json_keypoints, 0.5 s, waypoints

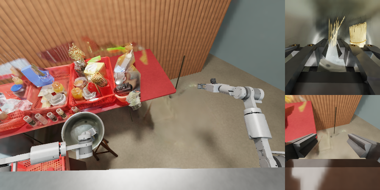R 750 -437 218, 74 2 -67, 2 -100 0, 74. L 492 391 9, 41 30 -86, -61 79 -1, 22. Base. Camera 105 -3 946, 61 1 -79, -1 -100 -2
{"right": {"points": [660.9, -439.4, 298.4, 749.3, -390.3, 218.4, 751.2, -484.5, 218.1]}, "left": {"points": [443.4, 355.1, 112.8, 479.2, 407.4, 8.7, 504.9, 374.0, 9.3]}, "base": [0.0, 0.0, 0.000]}

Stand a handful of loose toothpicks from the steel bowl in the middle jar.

{"right": {"points": [661.1, -439.1, 298.5, 749.5, -390.1, 218.4, 751.2, -484.3, 218.1]}, "left": {"points": [442.9, 355.5, 112.4, 481.4, 403.3, 8.0, 501.5, 377.2, 8.6]}}
